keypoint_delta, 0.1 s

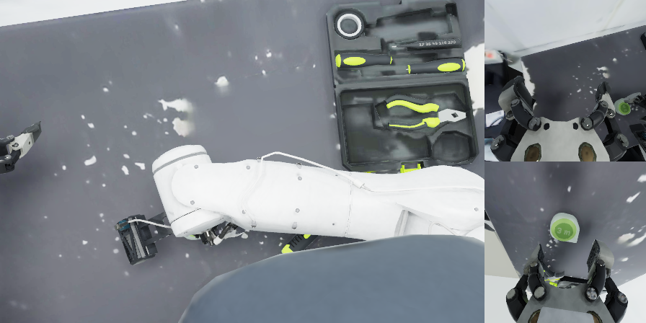R -73 995 97, -4 100 -3, -38 1 92, 87. L -351 823 211, 10 59 80, 99 -2 -12, 120. Camera 1065, 0 98 18, 100 0 0

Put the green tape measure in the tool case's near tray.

R481505491515501514508499501
